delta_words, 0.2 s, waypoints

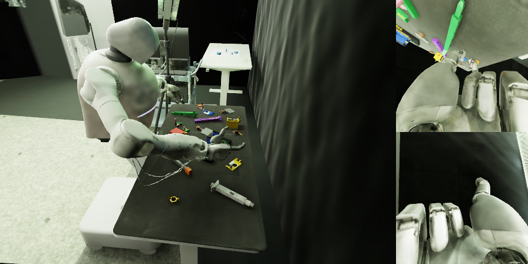R 169 630 949, 61 -11 78, -68 -58 45, 95, tips -67 -41 197, -71 -154 195, -28 -80 96, -7 -84 89, 10 -90 78. L -140 742 1596, 40 89 -22, 52 -2 86, 31, tips -44 74 195, -42 112 194, -26 77 97, -6 79 93, 13 85 83. Camera 816, 0 53 85, 100 0 0

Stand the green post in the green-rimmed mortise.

R open 1i500500500 L left 10 down 20 near 50 open 3t500500500i500499500l500500500
